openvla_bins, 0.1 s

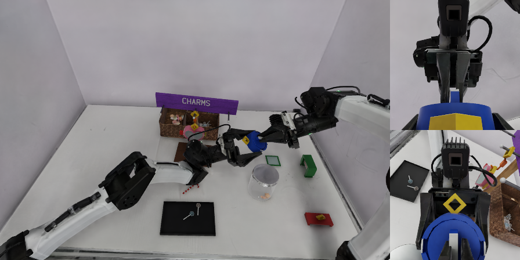R 209 26 677, -88 32 35, -14 -88 45, 8. L 188 40 696, 88 -30 -37, 11 88 -45, 68. Camera 691, 2 -74 -67

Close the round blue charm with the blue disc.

128 128 128 128 128 128 0 128 128 128 128 128 128 151
